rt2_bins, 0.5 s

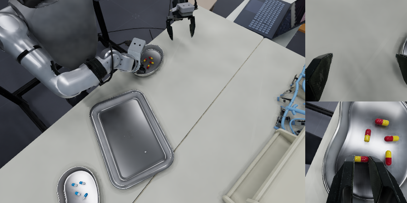R 176 139 16, -20 62 -76, 95 31 -1, 17. L 251 320 82, 57 -44 -69, -59 -80 2, 81. Camera 503 -177 563, -28 35 -89, 77 64 1

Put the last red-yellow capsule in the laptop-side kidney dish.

0 128 128 129 128 129 129 157 128 128 128 128 128 128 0
